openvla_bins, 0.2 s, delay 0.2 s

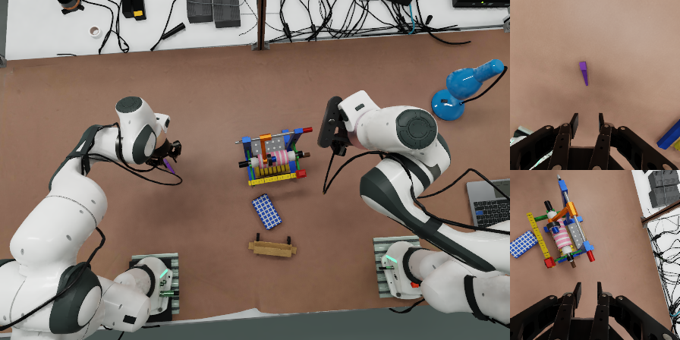R 230 -115 813, -13 -14 98, 22 -97 -11, 30. L -324 -29 1052, 2 40 91, 86 -48 19, 37. Camera 1203, 0 -14 -99

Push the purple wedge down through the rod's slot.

109 122 131 112 124 128 84 108 119 144 124 138 118 109
